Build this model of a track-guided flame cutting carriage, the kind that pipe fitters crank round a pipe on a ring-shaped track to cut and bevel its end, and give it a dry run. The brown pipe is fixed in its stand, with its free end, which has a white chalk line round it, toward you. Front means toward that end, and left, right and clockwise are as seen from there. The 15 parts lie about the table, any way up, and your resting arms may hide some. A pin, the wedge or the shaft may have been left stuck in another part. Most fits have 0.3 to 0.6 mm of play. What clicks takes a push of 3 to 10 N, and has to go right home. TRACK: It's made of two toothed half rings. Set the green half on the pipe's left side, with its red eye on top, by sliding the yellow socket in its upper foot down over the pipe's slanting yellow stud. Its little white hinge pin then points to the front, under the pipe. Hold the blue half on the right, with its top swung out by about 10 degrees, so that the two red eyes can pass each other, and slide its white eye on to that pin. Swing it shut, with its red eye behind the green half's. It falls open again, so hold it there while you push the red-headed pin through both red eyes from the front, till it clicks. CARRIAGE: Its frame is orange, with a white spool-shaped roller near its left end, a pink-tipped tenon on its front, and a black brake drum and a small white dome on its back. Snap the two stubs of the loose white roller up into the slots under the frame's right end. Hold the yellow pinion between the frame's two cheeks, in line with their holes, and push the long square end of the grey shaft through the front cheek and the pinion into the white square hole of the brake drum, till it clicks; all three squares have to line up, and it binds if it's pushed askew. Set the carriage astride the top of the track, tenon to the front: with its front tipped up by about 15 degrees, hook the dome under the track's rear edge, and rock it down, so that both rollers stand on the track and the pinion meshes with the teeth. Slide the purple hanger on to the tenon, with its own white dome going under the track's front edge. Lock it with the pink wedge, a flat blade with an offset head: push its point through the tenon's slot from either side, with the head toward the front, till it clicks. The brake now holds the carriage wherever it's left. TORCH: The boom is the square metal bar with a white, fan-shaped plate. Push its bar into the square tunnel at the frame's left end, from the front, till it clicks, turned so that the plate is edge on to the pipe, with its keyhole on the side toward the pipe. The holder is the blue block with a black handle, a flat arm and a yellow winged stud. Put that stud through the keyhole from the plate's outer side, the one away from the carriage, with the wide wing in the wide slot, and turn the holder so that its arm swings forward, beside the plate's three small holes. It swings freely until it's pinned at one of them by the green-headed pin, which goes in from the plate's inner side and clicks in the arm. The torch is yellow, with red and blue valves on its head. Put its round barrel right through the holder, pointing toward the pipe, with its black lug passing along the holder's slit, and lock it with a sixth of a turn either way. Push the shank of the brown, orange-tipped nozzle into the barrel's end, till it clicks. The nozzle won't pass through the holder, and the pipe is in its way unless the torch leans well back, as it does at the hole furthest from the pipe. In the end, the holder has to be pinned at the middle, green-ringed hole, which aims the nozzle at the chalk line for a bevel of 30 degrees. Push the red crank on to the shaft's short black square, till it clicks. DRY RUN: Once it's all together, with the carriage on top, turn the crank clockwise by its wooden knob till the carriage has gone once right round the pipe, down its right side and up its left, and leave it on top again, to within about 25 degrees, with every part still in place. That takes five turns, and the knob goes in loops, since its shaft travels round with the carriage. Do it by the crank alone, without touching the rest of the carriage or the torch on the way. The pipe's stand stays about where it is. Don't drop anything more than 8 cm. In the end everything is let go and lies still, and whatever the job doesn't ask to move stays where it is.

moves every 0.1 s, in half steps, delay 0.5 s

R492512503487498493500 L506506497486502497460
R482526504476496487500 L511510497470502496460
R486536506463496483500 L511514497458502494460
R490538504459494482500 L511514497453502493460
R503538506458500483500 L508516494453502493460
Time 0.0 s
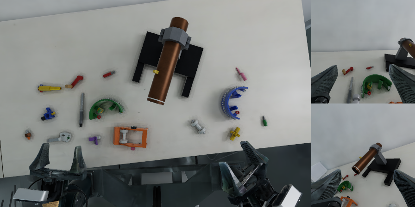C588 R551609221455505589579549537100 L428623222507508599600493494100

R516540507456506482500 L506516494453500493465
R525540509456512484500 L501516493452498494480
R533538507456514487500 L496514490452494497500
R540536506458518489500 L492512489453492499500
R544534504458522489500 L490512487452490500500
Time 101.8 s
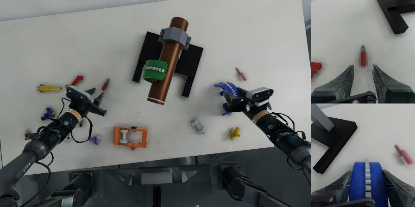C588 R575662266468567567595523523056 L439669267532570564588502453038

L510500521
L510502521
L510502521
L507500518
L506498517
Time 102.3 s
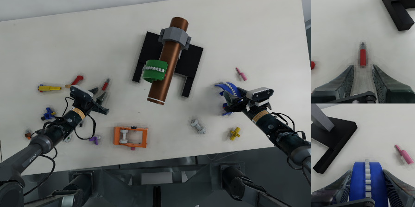C588 R575662266468567567595523523056 L440674268533571563589500454038

L506496517
L507496516
L507496516
L506496514
L504494513
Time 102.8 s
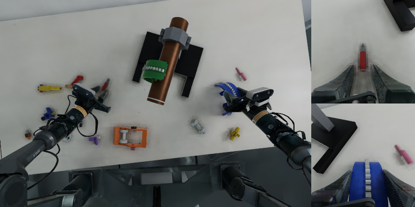C588 R575662266468567567595523523056 L441676269532571563589500454038

L504494510
L504494510
L504494510503502500462
L503496508503502500462
L501498504501502501478
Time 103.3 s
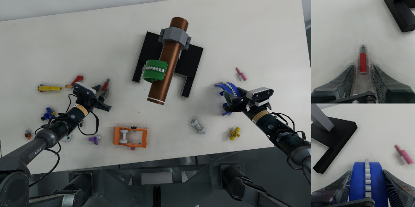C588 R575662266468567567595523523056 L441676271533570563589501454038

L501498501500502500490
L501498501500500500490
L500500500500500500490
hold
hold
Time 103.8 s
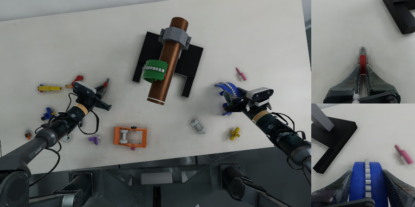C588 R575662266468567567595523523056 L441676272533569564588501453011

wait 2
R500484500 L500484500
R500468500 L501468499
R503454503 L501456499501502501490
R507440510504502499490 L503452500
R524424533516516496490 L516460501507514507490
R542416551523528494490 L527470501513524513490
R541428550521524493490 L525480500513524513490
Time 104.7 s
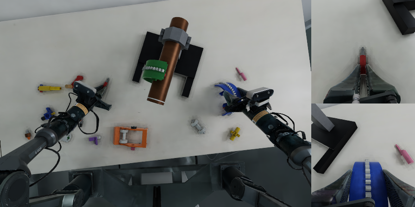C588 R575662266467568566594524522056 L442675272533569564588501453011

R547424552523530497490 L530480501516528516490
R551418554523538500490 L537476503520532517490
R540428545520530500490 L530478504516526513490
R542430542518534501490 L534476503518528513490
R547430541518538504490 L538472501521532516490
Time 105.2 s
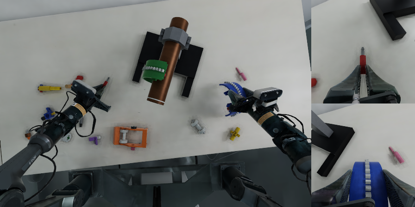C588 R577655266472568568596524516056 L444668272535569564585505447011

R552430538517544509490 L545470500527538518490
R555430535514546511490 L548468500528540520490
R548438528511546514490 L548468497530540518490
R542444523510546518490 L550468496530540518490
R533454516507544521490 L548468494530540518490
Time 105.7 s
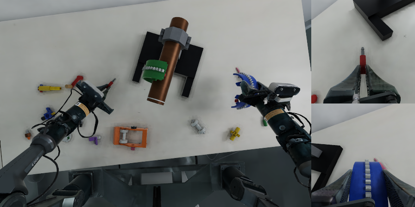C588 R587647272490563577597524493056 L450666272541567562571520432011

R527460513506542523490 L550468493530540518490
R517468509503540525490 L550468493530540518490
R511472506500540528490 L550468490531540517490
R501478504499538530490 L548468489531538517490
R494484503497536534490 L548468489531538517490
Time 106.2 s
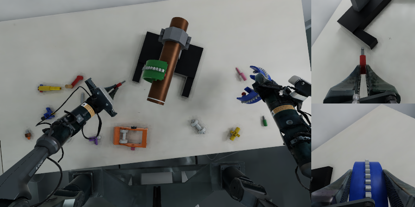C588 R597643274510563577587532462056 L459662271549563560545541421011

R483490500496530535490 L547468487533538516490
R475494500493526535490 L548468486533538516490
R462498501491524537490 L548468483533538516490
R456500501491524537490 L548468483534538514490
R448500501490522538490 L531474489523526509490
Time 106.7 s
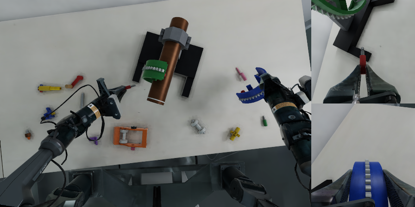C588 R600645272520571567564543436056 L468657270558559557516560422011

R443498503489522540490 L518482496514514503490
R435496503490520541490 L508486500506504500490
R429494503489518542490 L504488501
R424492503490516544490 L504488501
R417490504490514544490 L503488503
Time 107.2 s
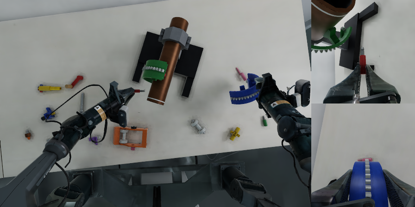C588 R594650267513583554536547420056 L478653267566555552488575435011

R412484506490512544490 L501490501
R408480507489510545490 L501494501
R405476507489508545490
R402472507490508547490
R432472511497504531490
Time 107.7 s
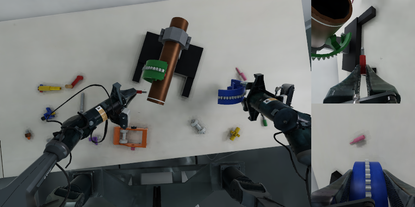C588 R580655263494591541509542410056 L479652266567554551485577438011

R431468513496502533490
R422464513494502537490
R436466513499500530490
R429460511499500533490
R421456514499502538490
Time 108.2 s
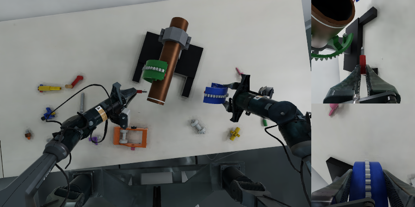C588 R563656261470590531489530405056 L479651266567553551485578439011

R434460513500500531490
R426456514499500535490
R419450515497502540490
R435454514499500533490
R434454515500500534490
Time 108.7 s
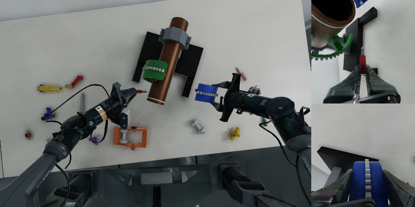C588 R552654261455585527481520404056 L479651266567553551485577438011

R434454518501500535490
R435456517503500534490
R441460517504500527490
R448466518504500521490
R455470517506500517490
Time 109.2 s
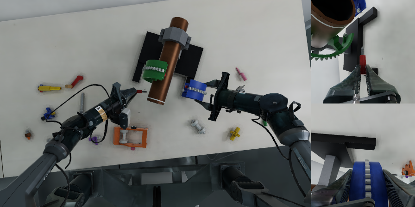C588 R537650261436573523473507404056 L479651266567553551485577439011

R465470516507498513490
R469470514508498508490
R472470514510498507490
R470470516508498506490
R472470520508498506490
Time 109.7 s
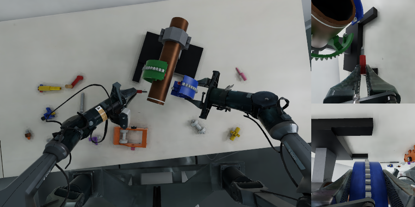C588 R528648263425563523470499405056 L479651266567553551485577439011

R473470521510498504490
R477472520508500503490
R483472517507500504490
R487472516507500504490
R489472514507500504490
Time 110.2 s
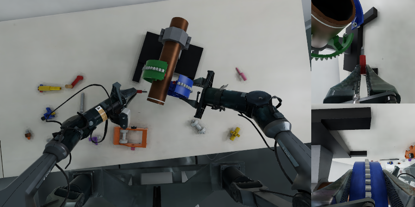C588 R524648263423560522470497405056 L479651266567553551485577439011

R490472513507500504490
R490472513507500504490
R492476511507500504490
R494480506
R496486501
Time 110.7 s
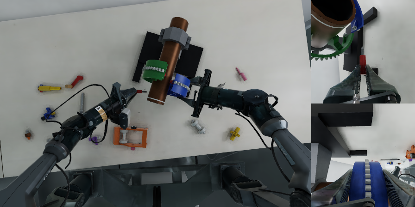C588 R521648264423560522471498404056 L479651266567553551485577439011

R497490500
R499494499
hold
hold
hold
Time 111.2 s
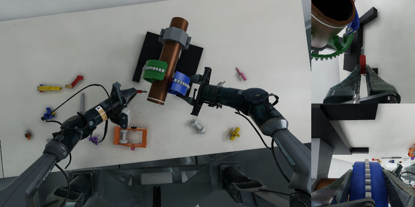C588 R520646266423559524470500405056 L479651266567553551485577439011

hold
hold
R496500501
R492500503
R489500503499500499490
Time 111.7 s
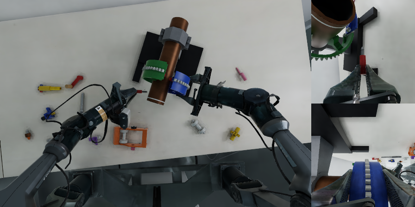C588 R520645266422558524470501404056 L479651266567553551485577439011

R487502504
R494504508
R499504513
R503506511
R501508507
R501508504
R501508504
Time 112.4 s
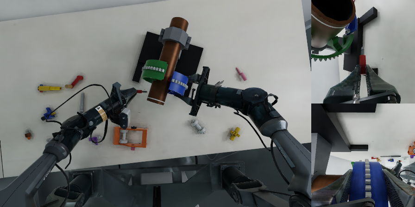C588 R518644266422558524471501404056 L479651266567553551485577439011

R501508504
R503508503
R503508503
R501506501
R501506501
R501504501
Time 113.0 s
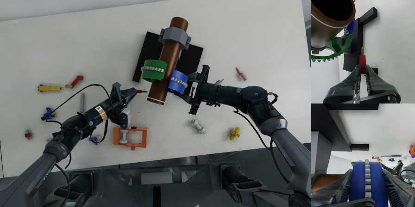C588 R518644267422558524471501404056 L479651266567553551485577439011

hold
hold
hold
hold
R500500500501502499490
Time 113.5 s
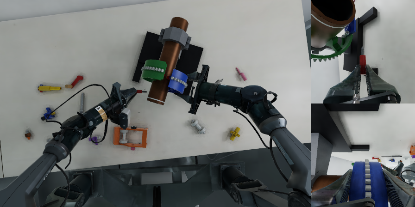C588 R518644267422558524471500404056 L479651266567553551485577439011

R501502501
R500502503
R501500504
R501500504
R501498507
R503500508
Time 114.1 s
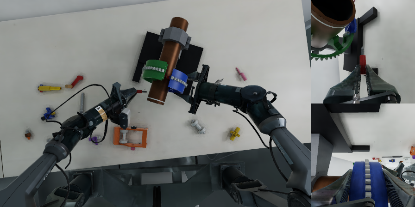C588 R518645267423559524471501404056 L479651266567553551485577439011

R503500508
R504500507
R504500507
R504500504
R503500503
hold
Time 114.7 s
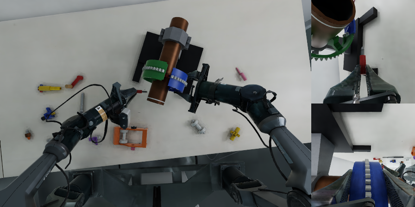C588 R518645269423559525470501405056 L479651266567553551485577439011

R504498501
hold
hold
hold
hold
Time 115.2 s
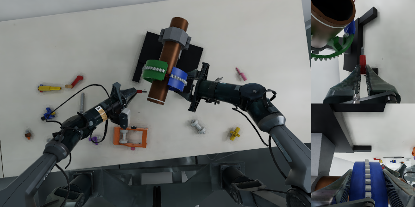C588 R518645269423559525471502404056 L479651266567553551485577439011

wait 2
R500502500
R503504503
R504504504
R506504506
R504502504497500497490
R503502503494500492490
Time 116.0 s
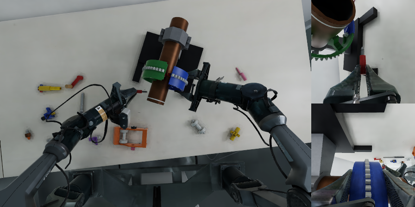C588 R519645270423559525470501405056 L479651266567553551485577439011

R503500503493502490490
R501500501494502489490
R501500501499502487490
R501500501500502486490
R501498501501502484490
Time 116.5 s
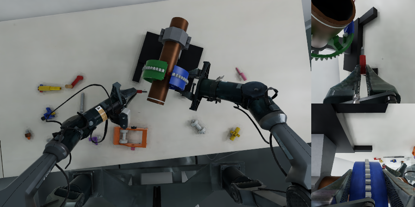C588 R519645270423559524471501404056 L479651266567553551485577439011

R501498501500502483490
R500498503500502483490
R497498503501502484490
R496500504501502484490
R494498506503502486490
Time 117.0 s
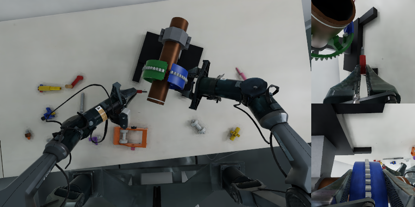C588 R519644270426564521471498404056 L479651266567553551485577439011

R494500506503502489490
R492504506501502490490
R486504506503502492490
R483504506501502493490
R484504507503502497490
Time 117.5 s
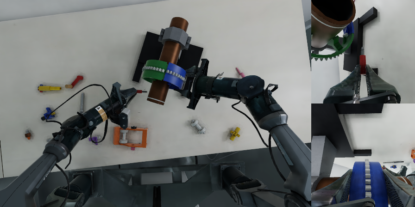C588 R518643270431570520470498404056 L479651266567553551485577439011

R484506510504502501490
R484506507504504501490
R484508504504506499490
R486506503501506496490
R486504500500506494490
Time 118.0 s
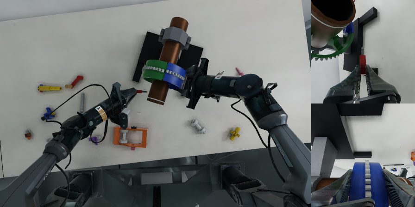C588 R518643271435573519471499404056 L479651266567553551485577439011

R486502500499504493490
R487500501501500493490
R486498503
R487498507504496499490
R487498510506496503490
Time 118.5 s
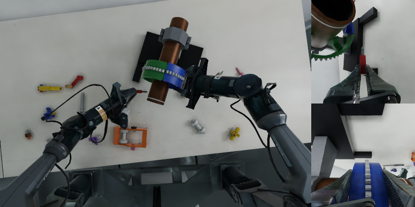C588 R518643271435573519471499404056 L479651266567553551485577439011

R487500510506498506490
R487502507506502503490
R487502504
R492500503503506503490
R494498500503504503490
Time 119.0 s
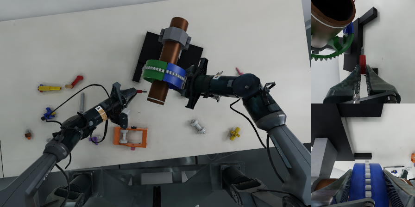C588 R518643271437576518471499404056 L479651266567553551485577439011

R494498500
R494498500
R494498503
R496498504
R496498504
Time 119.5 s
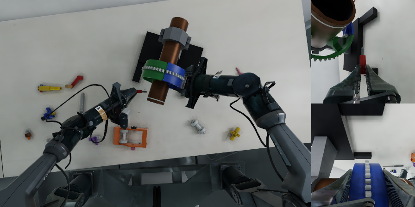C588 R518643271436574518472499404056 L479651266567553551485577439011

R496498504
R496498501
R496498501
R496498501
R496498501
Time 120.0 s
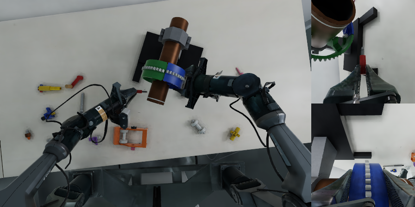C588 R518643271435574519471499404056 L479651266567553551485577439011

R496498501
R496498501
R496498501
R499500499
R501502499500500503490
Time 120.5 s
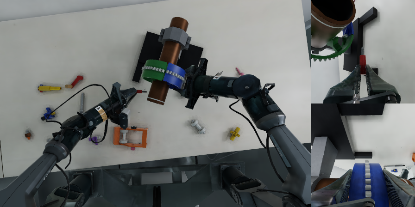C588 R518643271436574520470500405056 L479651266567553551485577439011

R504504499
R507504499500500506490
R511506497
R514506497
R517506500499502504490
R518508499
R517504497497502497490
R514500497496502493490
R510500499494502489490
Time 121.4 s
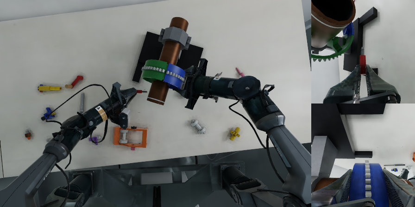C588 R518644271434572521470501405056 L479651266567553551485577439011

R507498501496500487490
R506496503497500489490
R501498504497500489490
R499500504496502490490
R493504504496502493490
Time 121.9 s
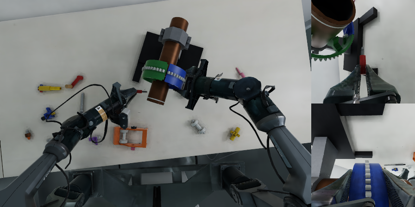C588 R518644270434572522469500405056 L479651266567553551485577439011

R489506503494500494490
R484508504494500494490
R486510506496500499490
R486510508499502504490
R486512506499504504490
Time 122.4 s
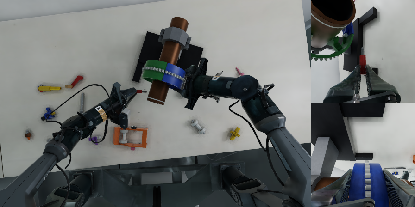C588 R518643271439577521470502405056 L479651266567553551485577439011

R487512504499506501490
R486510503497504497490
R487510501497504494490
R487506501497502494490
R487504501497498494490
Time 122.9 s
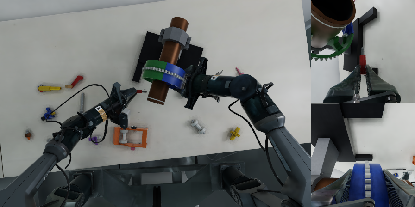C588 R518643271441578520470501405056 L479651266567553551485577439011

R489504503497496497490
R489502506497494500490
R487504507499494504490
R487506507500496506490
R487506507
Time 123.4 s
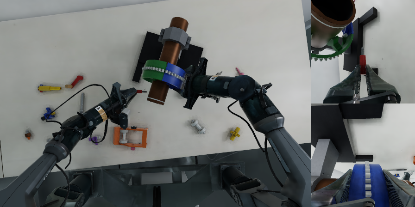C588 R518643271443579520469501405056 L479651266567553551485577439011

R487506504501502501490
R492506503
R494504503500502503490
R496502501
R499502501501502504490
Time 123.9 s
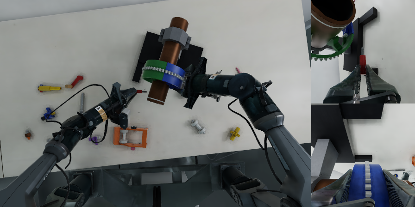C588 R518643271442580518470500405056 L479651266567553551485577439011

hold
hold
hold
hold
hold
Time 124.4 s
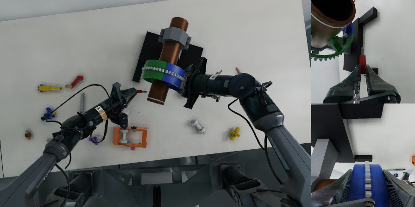C588 R518643271442579519470500405056 L479651266567553551485577439011

R500502500
R503504500500500503490
R506506500500500506490
R510506499500500506490
R511508497500500506490
R514508497499500507490
R518510499
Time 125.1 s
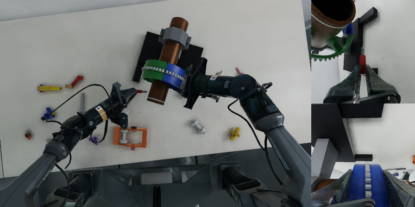C588 R518643271441578520469501405056 L479651266567553551485577439011

R521510499499500504490
R517506497496500499490
R514502497494500492490
R510500499494500489490
R507498501494500489490
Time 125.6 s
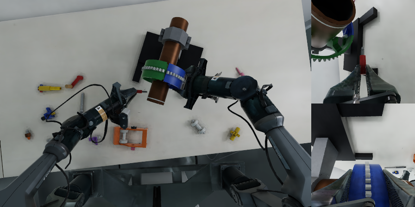C588 R518644271438576521469501405056 L479651266567553551485577439011

R506498503494500489490
R503498503494502489490
R500500503496502490490
R496504501496502493490
R492506503496502496490
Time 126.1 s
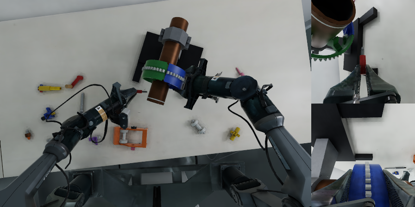C588 R518644271439577521469501405056 L479651266567553551485577439011

R489508503
R484508504494502497490
R483510506
R483510508497502500490
R483512508499502504490
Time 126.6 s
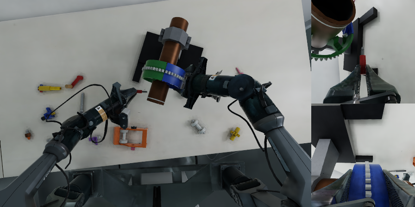C588 R518643271444580519470502405056 L479651266567553551485577439011

R483514508497504503490
R483514506499506501490
R484512504497506497490
R484512501496504496490
R484508501
